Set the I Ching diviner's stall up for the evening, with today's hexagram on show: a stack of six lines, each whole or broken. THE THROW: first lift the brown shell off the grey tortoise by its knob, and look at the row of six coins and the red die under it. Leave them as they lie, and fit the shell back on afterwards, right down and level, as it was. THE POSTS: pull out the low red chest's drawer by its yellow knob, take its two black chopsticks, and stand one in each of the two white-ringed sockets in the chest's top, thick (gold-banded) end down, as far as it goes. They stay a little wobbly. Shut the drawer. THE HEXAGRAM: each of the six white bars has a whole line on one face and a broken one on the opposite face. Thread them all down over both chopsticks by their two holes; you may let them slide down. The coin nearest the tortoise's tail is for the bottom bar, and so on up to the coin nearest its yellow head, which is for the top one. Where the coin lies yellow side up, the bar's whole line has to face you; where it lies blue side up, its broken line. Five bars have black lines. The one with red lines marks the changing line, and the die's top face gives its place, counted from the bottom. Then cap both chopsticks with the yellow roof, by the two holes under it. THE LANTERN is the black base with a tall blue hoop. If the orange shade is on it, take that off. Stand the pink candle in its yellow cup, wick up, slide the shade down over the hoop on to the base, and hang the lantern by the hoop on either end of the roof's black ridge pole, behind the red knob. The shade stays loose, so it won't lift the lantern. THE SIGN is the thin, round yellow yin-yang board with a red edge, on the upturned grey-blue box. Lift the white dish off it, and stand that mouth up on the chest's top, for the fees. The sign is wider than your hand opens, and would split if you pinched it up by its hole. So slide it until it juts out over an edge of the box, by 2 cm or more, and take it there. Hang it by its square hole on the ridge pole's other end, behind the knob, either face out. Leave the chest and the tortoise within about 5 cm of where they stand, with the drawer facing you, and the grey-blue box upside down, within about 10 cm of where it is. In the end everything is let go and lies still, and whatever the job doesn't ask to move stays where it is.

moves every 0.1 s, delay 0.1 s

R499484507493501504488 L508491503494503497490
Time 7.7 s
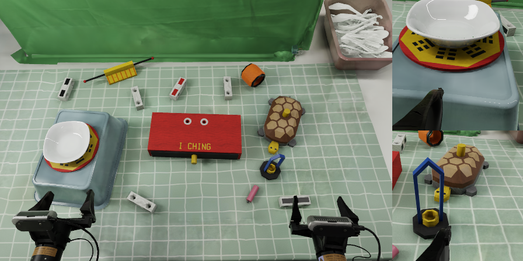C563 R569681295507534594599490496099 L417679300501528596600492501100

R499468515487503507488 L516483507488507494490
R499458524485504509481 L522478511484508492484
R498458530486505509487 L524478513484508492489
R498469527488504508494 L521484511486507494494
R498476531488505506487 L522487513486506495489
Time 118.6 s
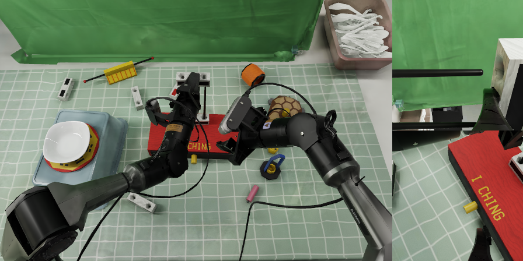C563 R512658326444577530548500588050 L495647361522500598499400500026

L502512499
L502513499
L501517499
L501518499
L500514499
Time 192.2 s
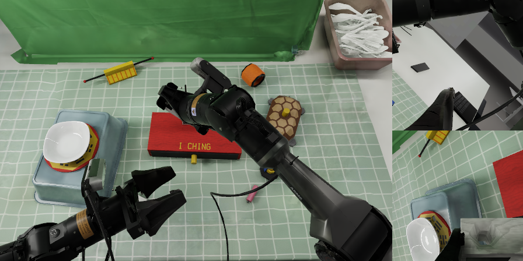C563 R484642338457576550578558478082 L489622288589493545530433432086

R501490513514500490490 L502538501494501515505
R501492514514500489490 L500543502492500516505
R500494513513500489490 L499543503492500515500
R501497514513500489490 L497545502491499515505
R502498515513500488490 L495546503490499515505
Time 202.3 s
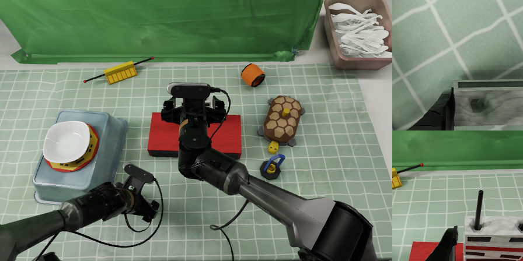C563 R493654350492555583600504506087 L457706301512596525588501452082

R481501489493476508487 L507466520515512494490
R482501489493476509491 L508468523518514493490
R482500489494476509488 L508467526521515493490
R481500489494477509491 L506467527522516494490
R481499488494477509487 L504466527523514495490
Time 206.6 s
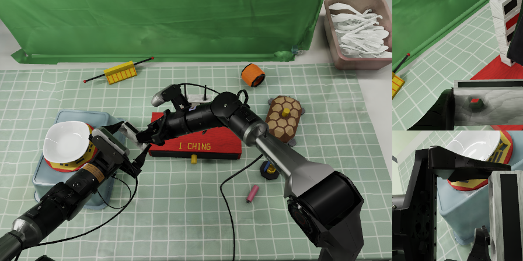C563 R462663331414551501534556576051 L458665333547533581575532443082

R488506500
R490505500
R493503500
R494502500
R493503500
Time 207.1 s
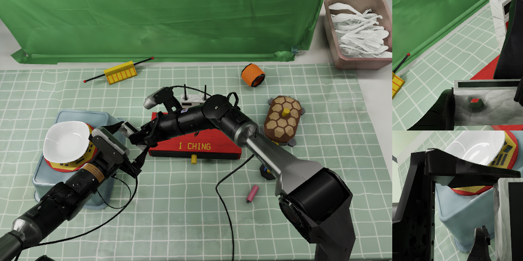C563 R458665332414550501533556576051 L458665333547533581575532443082

R492504500
R493504500
R496502500
hold
hold
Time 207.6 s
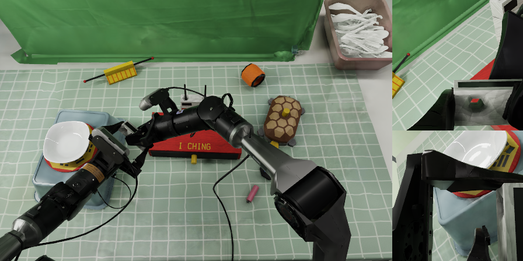C563 R456666332414550501533556576051 L458665333547533581575532443082

hold
R500500500499500500460
R500500500499500500460
R500500499499500500462
R500500499499500500474
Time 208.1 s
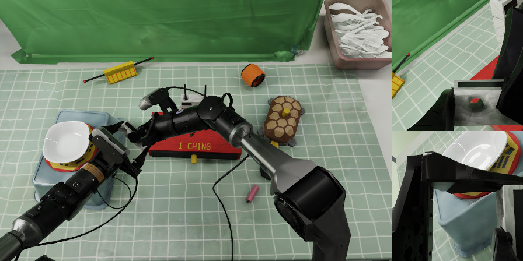C563 R456666332414550501533555576026 L458665333547533581575532443082

R500501499499500500474
R500500499499500500474
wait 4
L500500500500500500519
L500500500500500500519
L500500500500500500516
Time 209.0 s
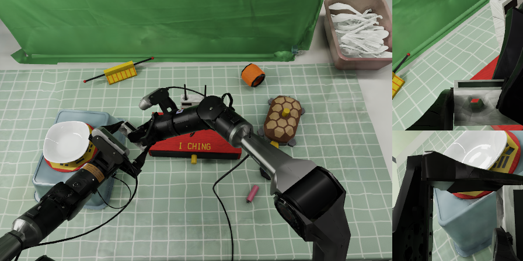C563 R456666332414550501534557575026 L458665333547533581575532443097

hold
hold
hold
hold
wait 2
L496497492
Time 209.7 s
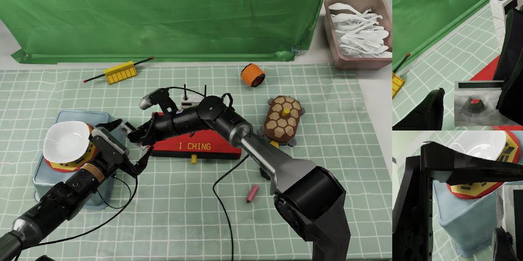C563 R456666332414550501534556575026 L458665333547533581575532443099

L492495485
L490495481
L491500485
L491503487
L491503488
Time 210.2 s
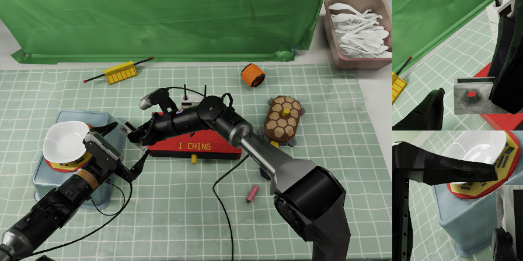C563 R456666332414550501533556576026 L456662328548531582575532443099

L492502488
L492502489
L492503490
L492503490
L492503490
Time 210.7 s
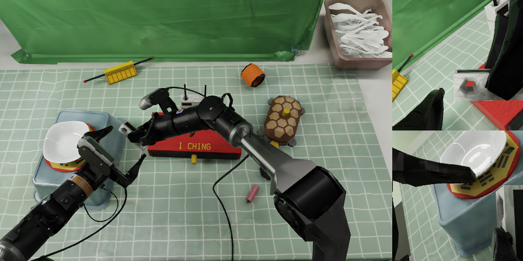C563 R456666332414550501533556576026 L454660324549531581575533443099

L493504492
L495505495
L496505497
L496505498
L496505498
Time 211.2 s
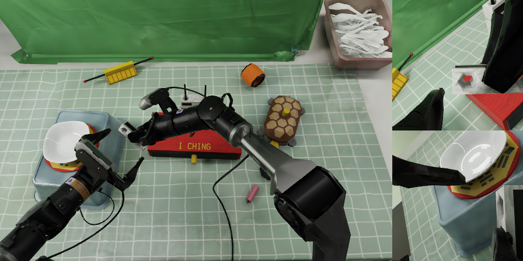C563 R456666332414550501533556576026 L454660323549532581575533442099

L496504498
L496504498
L498502499
hold
hold
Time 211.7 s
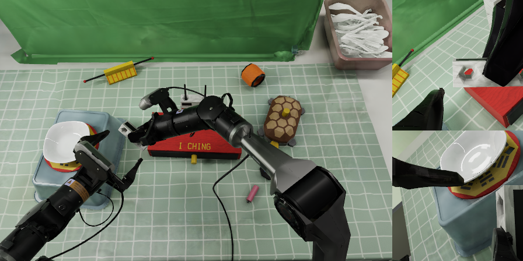C563 R456666332414550501533556576026 L453661323547533582575533443099

hold
hold
L503493495502501500496
L507486490504503500500
L510480486505505500491
L512477486506505499493
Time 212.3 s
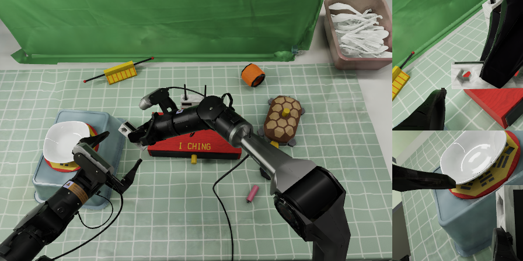C563 R456666332414550501533556576026 L454659320549531582574534443093

L514475486506506499491
L517472486506507499494
L519471485506508499491
L520470484506508499493
L518467485506507498491
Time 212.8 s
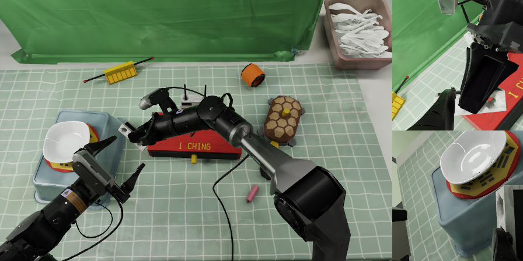C563 R456666332414550501533556576026 L460649314557524578569537438079

L516463487506506497494
R502496504508500498490 L503460496507501496491
R503492507515500497490 L491458503508496495493
R503491506515500497490 L489468505507495496500
R503489507516500497490 L480474510506491496493
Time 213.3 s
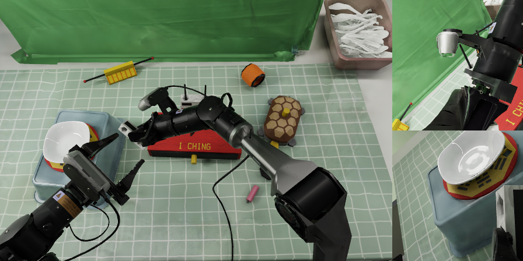C563 R456665333414552505534548581026 L461635312560514579570539440068

R503489507517500496490 L472478515506488496494
R504490507517499496490 L468478517506486496500
R504487508521499495490 L475476518505488497494
R504484510524499495490 L483475519504490498494
R504481511526499495490 L497474523500494500491
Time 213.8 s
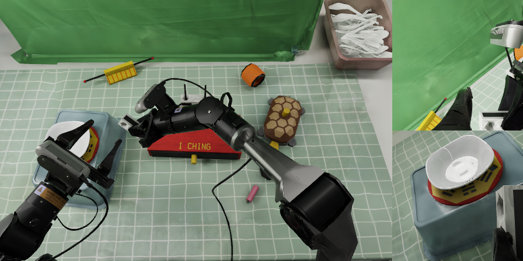C563 R457661336417554516535526590026 L450627318545506589581539456058

R504480511527499495490 L507478528495495503493
R504481511526499494490 L500484535491493505491
R504482510524500494490 L490489537489490505493
R503486508519500495490 L488493530491492503500
R503486507517500496490 L479497524493491502493
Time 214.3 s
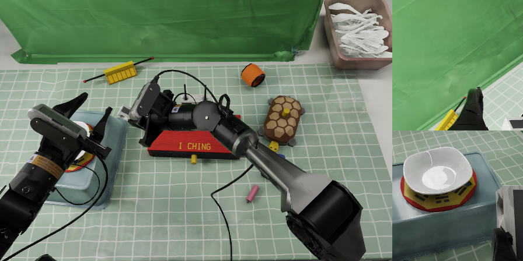C563 R457654339421552531533494594026 L448619330534516593584538462046

R503486507517500496490 L470499522495490502494
R504486507518500496490 L463499522495488502500
R503489505513500497490 L475500516497492501500
R504490505513500497490 L474505512497493500494
R504490505514500496490 L469510511498492500494
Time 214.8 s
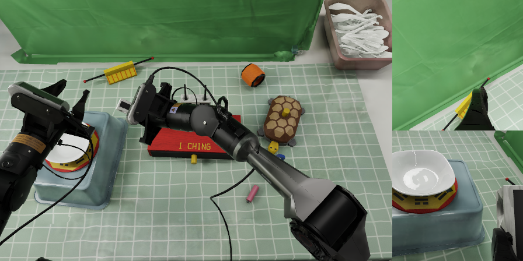C563 R458650341423549540531473591026 L434619337519522596589538473037

R504488506517500496490 L462513511498490499500
R504491504513500497490 L473512509498493499500
R505491505513501497490 L477518507498494499493
R506489505514501496490 L476525506497494499493
R506487506517502496490 L471532505496493499500
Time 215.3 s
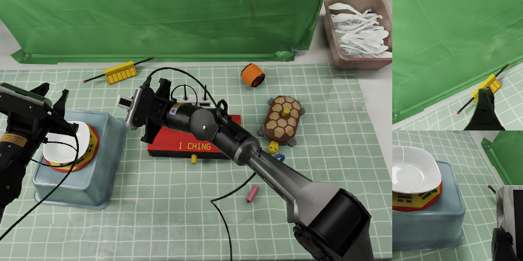C563 R459647342424545547529458586026 L423625338511525596591536481030

R505489505513501497490 L479523504498495499500
R508488506514503498490 L484525506497496500500
R511486507515505499490 L485532509495497501500
R511484508516505499490 L485534510495497502500
R515481510517508501490 L488532521493499506500
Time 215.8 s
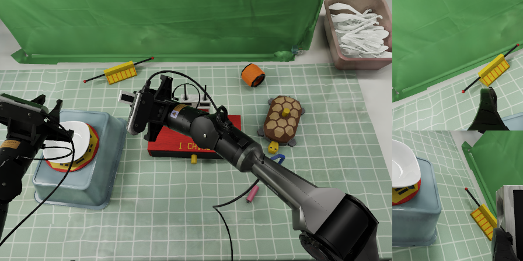C563 R461642344427538557530442576026 L417637340506531595592535483030

R518480511517510503490 L491528531492501509500
R517483510514510503490 L493520530494502509500
R517485510512510503490 L494514535495503512500
R518487510512510503490 L496509540495504513500
R519488510513510503490 L497507545495505514500
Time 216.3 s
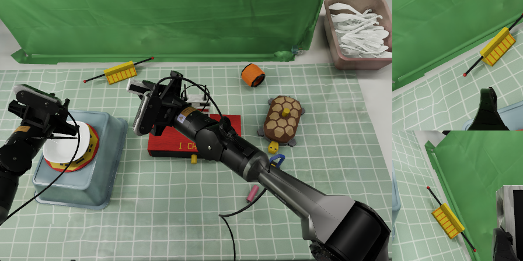C563 R467637348434525571538430560026 L414648352504543590587543475030

R515490507510508502490 L498505534497504511500
R514493506510507500490 L499508533496504510500
R514495506511506497490 L500511537495504510500
R517496507513506496490 L500513543494505511500
R514496506510505497490 L500512533495504509500
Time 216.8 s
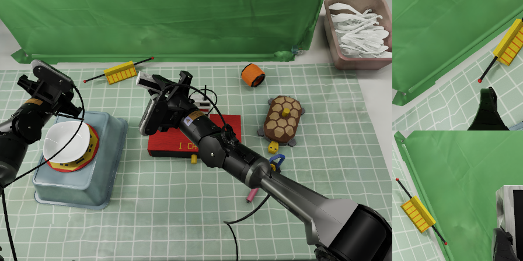C563 R473636351441516579541422546026 L413651367502549587576555467030

R514497506511504496490 L500514533495504509500
R514498506512504493490 L501517536495505510500
R516500507514504491490 L501520541494506512500
R514499507512503493490 L501517531495504510500
R515500507511503493490 L501520529495504510500
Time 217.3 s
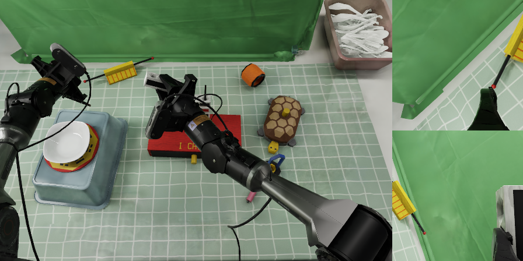C563 R477638353445510583534412533026 L413659381500556583565563458030

R516500507512503492490 L501523531494505510500
R517503508513504490490 L501528536494506512500
R514501507511503492490 L502523527495504509500
R514502507510503491490 L502526523495505510500
R516505508510503490490 L502530523495505511500
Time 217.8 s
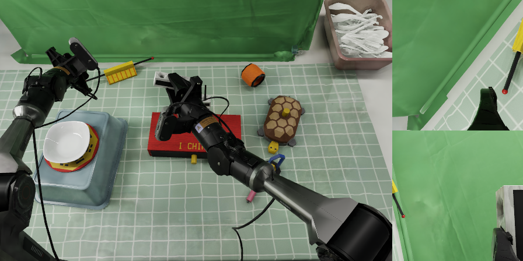C563 R481639355448506585525406522026 L412667391497561579554567450030

R518507509512503488490 L501535526494505512500
R514505508509502491490 L502528520495504509500
R513506508509502492490 L502530516495504509500
R513508508509502491490 L502531514496504509500
R514510509509503490490 L503533514496504509500
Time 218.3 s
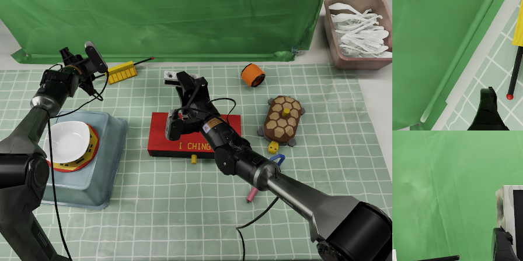C563 R488642358452503588511401509026 L412682398492567574540570441030

R512508507507502492490 L503527511497504507500
R510507506506501494490 L503522509499503505500
R509506505505501495490 L503518508500503504500
R507506505505501495490 L504515508500503504500
R506505505504501496490 L505515506500503503500
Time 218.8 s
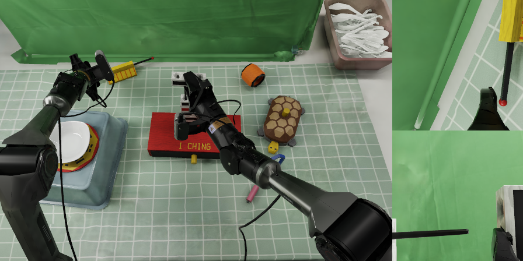C563 R491644359453501588504400504026 L412690399489569572534570437030

R506505504504501497490 L505512506500502503500
R506504503503501497490 L505510506
R505504503503501497490 L505511505500502502500
R505504503503501497490 L505510505
R505504503503500497490 L505510505500502502500
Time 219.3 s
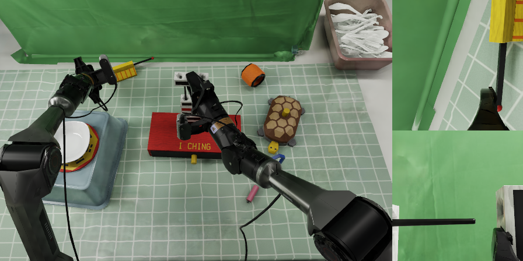C563 R492645360454501589500400501026 L412695400488570571531570436030

R505504503503500498490 L505508505
R503503502 L505505505
R502502501 L505503504
R502502501 L505501504
R502502501 L505501504
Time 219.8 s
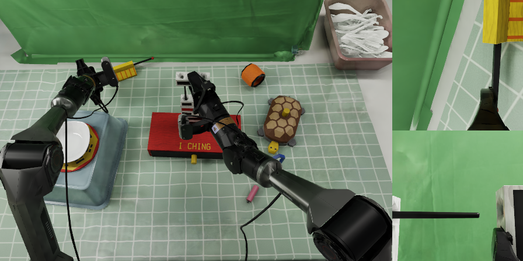C563 R493646361454500589498400499026 L412696400487570570529570435030

R502502501 L505501504
L504501504
L503500503
L501499502
hold
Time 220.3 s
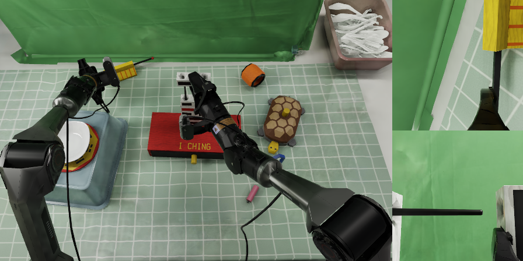C563 R493646361454499589498400498026 L413697401488569571529571436030

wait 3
R501503500498500500490
R502506500497501500490
R501510500497501500490
R501513500496500500490
R501516500
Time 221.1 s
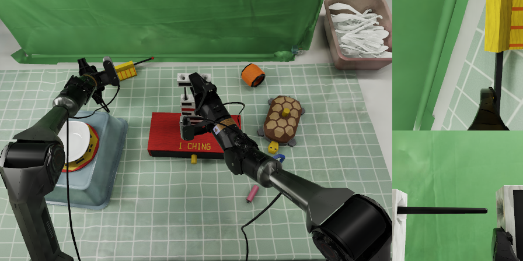C563 R494649361454501589498400501026 L413696401488569571529571436030

R500517500
R500512500
R499510500
R499507500
R499508501
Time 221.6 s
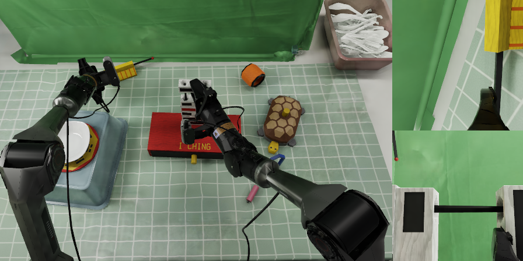C563 R494654361455503589499400502026 L413697401488569571528571436030

R499508500
R499508500
R500508500
R500505500
R500502500
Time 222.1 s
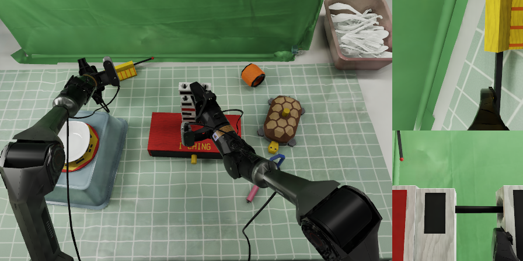C563 R494658361454503589499400503026 L413697401488569571528571436030

hold
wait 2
R499500500501500500518 L499508507
R499500500501500500518 L499516515500501500500
R500500500500500500514 L499520519
L499521519
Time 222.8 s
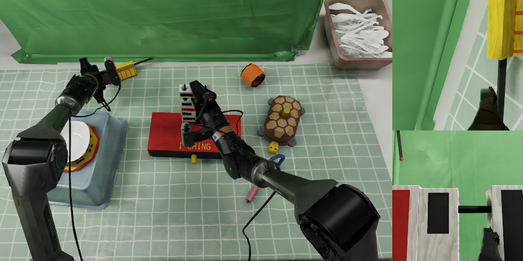C563 R494658361455502589499400502042 L413702406488569571527571435030

R503500492 L498515515
R507500487 L497510511
R508499483 L496506507
R506495488 L496503504
R505494490 L497502501
